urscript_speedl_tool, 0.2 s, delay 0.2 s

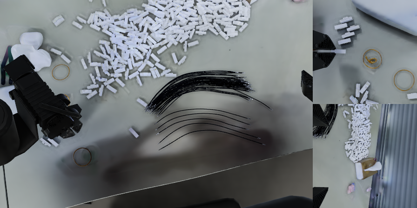R 329 630 277, -31 58 75, 92 -2 40, 108. L -198 801 175, 0 100 2, 77 -1 63, 7. Camera 842, 0 96 28, 100 0 0

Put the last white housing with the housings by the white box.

speedl(in_tool([0.000, 0.000, 0.000, 0.00, 0.00, 0.00]), a=5) # right
rq_move(0) # right
speedl(in_tool([-0.005, -0.044, 0.022, 0.02, 0.01, -0.34]), a=5) # left
rq_move(250) # left
